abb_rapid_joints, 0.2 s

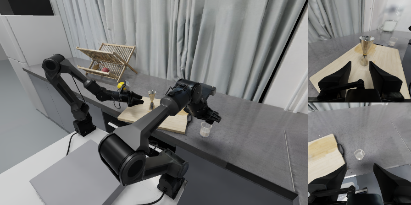R joints -11 39 -45 0 61 3, 187 -320 147, 62 -13 -77, -21 -98 -1, 74. L joints -46 73 -17 -3 -35 1, 245 57 78, 70 -66 -28, -69 -72 -1, 47. Camera -317 -421 499, 71 48 -51, 56 -83 0
T_ROB_R: MoveAbsJ [-10.6,39.0,-45.1,0.4,60.6,2.7], vmax, fine, tool0;
T_ROB_R: g_MoveTo 73.5;
T_ROB_L: MoveAbsJ [-45.7,73.0,-16.6,-2.6,-35.4,1.2], vmax, fine, tool0;
T_ROB_L: g_MoveTo 47.3;

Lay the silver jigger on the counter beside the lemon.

T_ROB_R: g_MoveTo 74.5;
T_ROB_L: MoveAbsJ [-47.5,76.5,-15.7,-2.0,-44.3,0.8], vmax, fine, tool0;
T_ROB_L: g_MoveTo 45.8;
